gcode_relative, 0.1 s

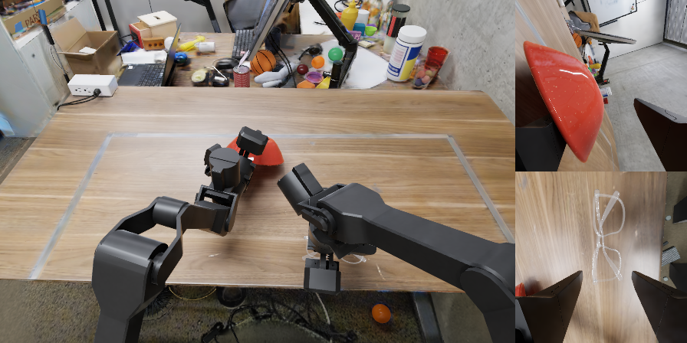R 356 -84 68, 38 -12 -92, -92 11 -39, 57. L 606 56 111, 95 -30 -6, -3 -28 96, 68. Camera 21 38 641, 68 1 -73, 1 -100 0

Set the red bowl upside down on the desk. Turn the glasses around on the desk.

T1 G91 G1 X1.8 Y-9.0 Z10.2 A-2.3 B1.8 C6.9 S57.7
T2 G91 G1 X-5.5 Y-4.4 Z-7.0 A8.1 B0.9 C-0.9 S86.0
